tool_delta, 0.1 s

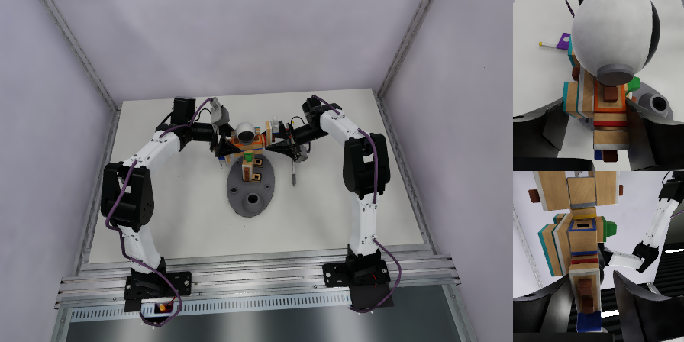R 28 784 566, -92 32 -21, 21 -4 -98, 53. L -73 797 579, 95 29 12, 13 -2 -99, 63. Camera 974, -1 86 51, 100 1 0

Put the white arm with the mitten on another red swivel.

R509492472504499501499 L497496496501500497459
